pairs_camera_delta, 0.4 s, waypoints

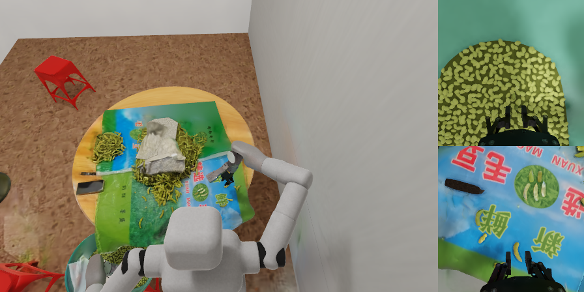R 33 200 1284, -23 63 75, -55 -72 44, 24. L -519 726 1328, 26 49 83, 5 85 -52, 19. Camera 1302, 0 -52 -85

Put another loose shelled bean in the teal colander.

R: position x=+0 y=+0 z=+0 rotation rx=+0.0 ry=+0.1 rz=+0.0 grip=+1 | L: position x=+0 y=-75 z=-119 rotation rx=+0.2 ry=+6.5 rz=-4.2 grip=+1
